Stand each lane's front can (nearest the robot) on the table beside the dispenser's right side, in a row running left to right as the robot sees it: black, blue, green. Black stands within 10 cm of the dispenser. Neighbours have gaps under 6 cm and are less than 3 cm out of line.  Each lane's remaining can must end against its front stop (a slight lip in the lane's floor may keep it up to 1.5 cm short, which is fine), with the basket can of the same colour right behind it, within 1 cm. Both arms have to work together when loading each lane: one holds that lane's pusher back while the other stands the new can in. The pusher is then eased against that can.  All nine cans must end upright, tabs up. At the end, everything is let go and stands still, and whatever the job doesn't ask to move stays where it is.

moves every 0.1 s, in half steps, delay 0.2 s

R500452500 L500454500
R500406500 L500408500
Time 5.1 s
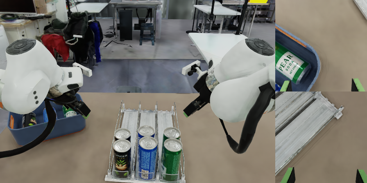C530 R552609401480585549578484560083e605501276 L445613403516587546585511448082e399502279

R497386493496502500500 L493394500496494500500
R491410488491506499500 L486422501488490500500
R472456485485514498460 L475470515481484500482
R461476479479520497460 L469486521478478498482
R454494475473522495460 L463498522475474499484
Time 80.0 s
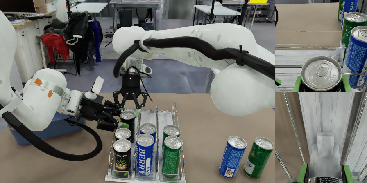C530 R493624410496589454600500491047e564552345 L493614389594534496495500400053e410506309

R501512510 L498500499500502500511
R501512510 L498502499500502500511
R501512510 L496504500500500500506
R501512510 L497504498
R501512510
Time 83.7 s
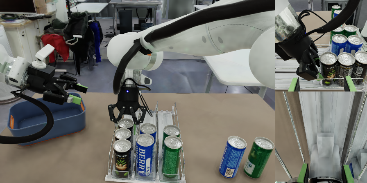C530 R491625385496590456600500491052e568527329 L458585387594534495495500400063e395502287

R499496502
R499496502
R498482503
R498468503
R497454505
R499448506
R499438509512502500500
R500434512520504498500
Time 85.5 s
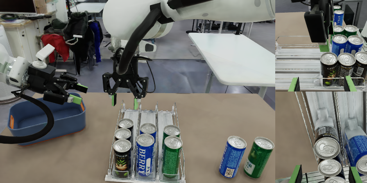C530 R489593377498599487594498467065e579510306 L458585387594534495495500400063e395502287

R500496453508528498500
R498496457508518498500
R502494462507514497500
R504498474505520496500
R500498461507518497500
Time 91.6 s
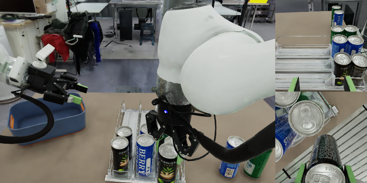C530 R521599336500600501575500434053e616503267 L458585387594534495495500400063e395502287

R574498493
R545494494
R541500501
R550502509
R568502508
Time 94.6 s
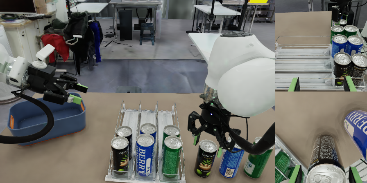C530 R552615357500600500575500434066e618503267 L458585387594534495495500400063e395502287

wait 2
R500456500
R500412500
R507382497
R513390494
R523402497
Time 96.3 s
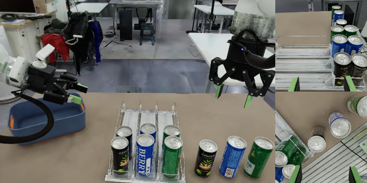C530 R561573357500600500575500434066e625508256 L458585387594534495495500400063e395502287

hold
hold
hold
hold
hold
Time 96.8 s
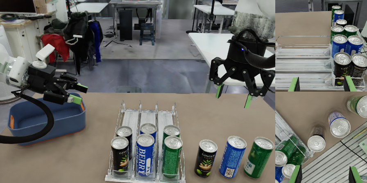C530 R561573357500600500575500434066e625508255 L458585387594534495495500400063e395502287

hold
hold
hold
hold
hold
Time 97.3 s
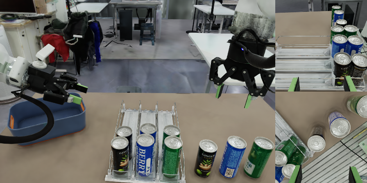C530 R561573357500600500575500434066e625508255 L458585387594534495495500400063e395502287

done
